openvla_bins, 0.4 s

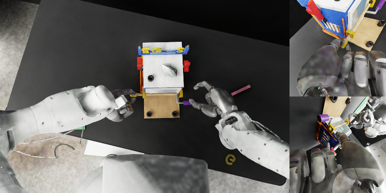R 192 -5 915, -68 -14 72, -37 91 -17, 40, tips -49 -71 199, -46 -120 200, -24 -78 96, -5 -82 91, 16 -87 80. L -44 -5 955, 78 -40 48, 0 77 64, 11, tips -41 85 192, -41 104 193, -25 77 99, -5 79 94, 14 83 85. Camera 1012, 0 -15 -99

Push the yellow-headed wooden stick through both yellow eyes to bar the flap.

128 128 128 128 128 128 116 128 128 128 128 128 128 128 128 128 128 128 128 128 128 128 132 128 128 128 128 128 0 128 128 128 128 128 128 128 128 128 128 128 128 128 128 128
